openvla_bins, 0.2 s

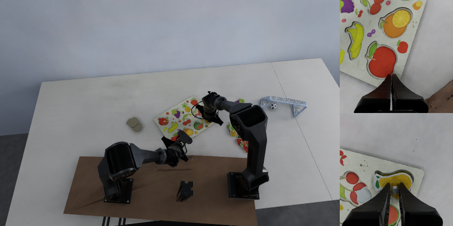R 213 34 1052, 10 36 93, 75 59 -31, 11. L 31 172 987, 8 -2 100, 74 67 -5, 0. Camera 976, -1 -46 -89

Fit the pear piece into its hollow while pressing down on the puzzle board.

131 127 130 128 128 128 0 128 128 128 128 128 128 0
